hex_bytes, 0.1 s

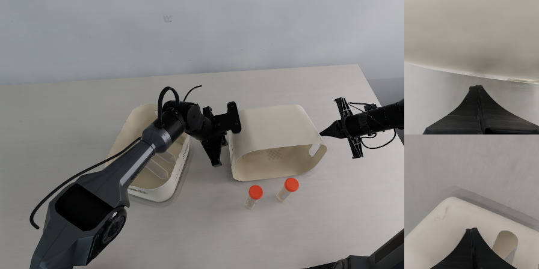R 354 626 387, -50 83 25, 23 40 -89, 0. L 58 629 358, 46 87 19, 14 14 -98, 0. Camera 733, 0 85 52, 100 0 0

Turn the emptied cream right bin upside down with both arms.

7EF7F28178027EE82EFFF7FC804808800800800FFF
